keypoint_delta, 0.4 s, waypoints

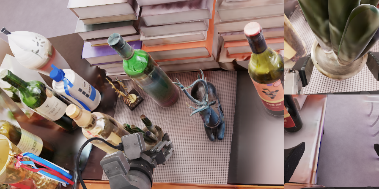R 76 708 243, 11 62 78, 99 -4 -11, 100. L -358 784 349, -9 67 73, 99 0 11, 68. Camera 859, -39 78 48, 90 45 0

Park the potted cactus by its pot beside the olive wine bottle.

L571494447510499481591500516
